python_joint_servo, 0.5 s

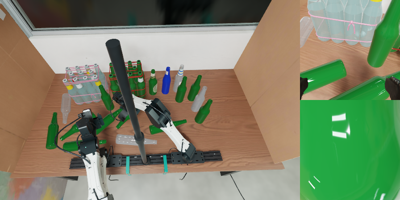R joints 51 138 113 -57 13 -93, 346 103 34, 24 -3 -97, 59 80 12, 91. L joints 16 20 26 -32 -1 -1, 215 319 212, 86 28 -43, 30 -95 -1, 90. Camera -200 -23 1008, 55 -1 -84, -4 -100 -1
right.servo_j([0.889, 2.416, 1.973, -0.994, 0.223, -1.618])
right.gripper.move(0.091)
left.servo_j([0.274, 0.342, 0.447, -0.555, -0.025, -0.012])
left.gripper.move(0.090)

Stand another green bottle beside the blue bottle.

right.gripper.move(0.049)
left.gripper.move(0.091)
